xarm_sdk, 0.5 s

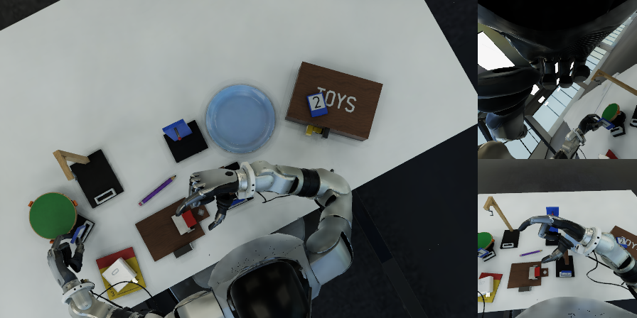R 173 73 280, -62 78 -11, -66 -59 -46, 66, tips -12 -53 139, -14 -134 135, 5 -76 88, 19 -80 86, 30 -85 75. L 244 376 77, 60 -65 -47, 76 64 8, 7, tips 1 84 131, -2 105 131, 7 79 84, 22 81 85, 36 82 77. Camera 183 -22 1339, 6 -3 -100, -40 -92 0
right.set_servo_cartesian([172.7, 73.2, 279.8, -103.0, 61.8, 27.2])
right.set_gripper_position(667)
right.move_thumb(-12.1, -52.7, 139.3)
right.move_index(-14.0, -134.1, 134.6)
right.move_middle(5.1, -76.0, 87.6)
right.move_ring(19.2, -79.6, 85.6)
right.move_little(30.3, -84.9, 75.1)
left.set_servo_cartesian([244.4, 376.0, 76.6, 170.0, 61.7, 121.2])
left.set_gripper_position(70)
left.move_thumb(0.6, 84.5, 131.1)
left.move_index(-2.4, 105.1, 130.5)
left.move_middle(6.7, 78.7, 84.5)
left.move_ring(21.6, 81.0, 84.6)
left.move_little(35.6, 81.9, 77.0)

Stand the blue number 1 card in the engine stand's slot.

right.set_servo_cartesian([172.7, 73.1, 279.7, -103.0, 61.9, 27.2])
right.set_gripper_position(707)
right.move_thumb(-11.9, -53.1, 139.3)
right.move_index(-13.8, -133.7, 134.7)
right.move_middle(5.1, -75.9, 87.7)
left.set_servo_cartesian([242.6, 373.5, 75.1, 170.6, 60.9, 120.8])
left.set_gripper_position(0)
left.move_thumb(0.6, 84.3, 131.2)
left.move_index(-2.4, 105.2, 130.6)
